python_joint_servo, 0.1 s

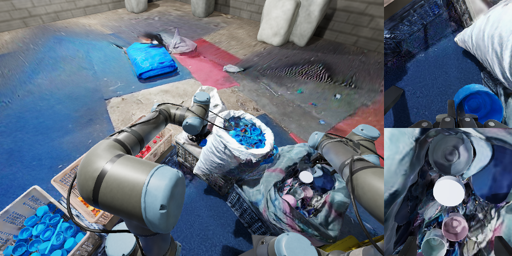R joints -114 -96 -116 -61 91 1, 378 -616 801, 0 0 -100, -43 -90 0, 87. L joints -104 -100 -102 -70 90 -41, 481 44 852, 0 0 -100, 44 -90 0, 4. Camera -91 61 1606, 67 3 -74, 5 -100 1
right.servo_j([-1.989, -1.668, -2.016, -1.057, 1.590, 0.022])
right.gripper.move(0.087)
left.servo_j([-1.820, -1.744, -1.783, -1.216, 1.569, -0.714])
left.gripper.move(0.004)

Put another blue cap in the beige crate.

right.gripper.move(0.088)
left.servo_j([-1.674, -1.621, -1.923, -1.199, 1.572, -0.613])
left.gripper.move(0.000)
